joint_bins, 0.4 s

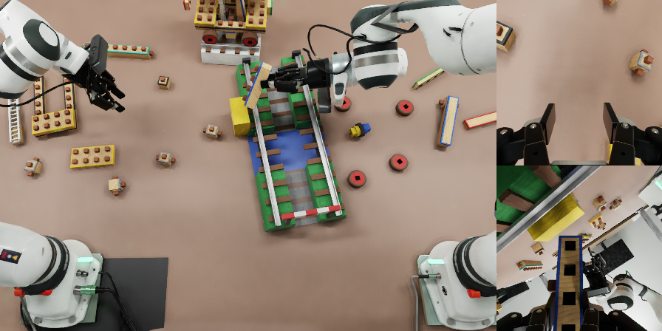R joints 13 27 19 -119 105 124 64, 472 -19 185, 0 97 -23, -84 12 53, 32. L joints -13 9 9 -136 -40 129 102, 453 401 107, -16 -48 -86, -95 -18 27, 55. Camera -93 19 1035, 35 1 -94, 0 -100 -1

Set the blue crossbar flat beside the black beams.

127 128 129 128 128 128 128 0 128 136 120 138 105 114 133 159
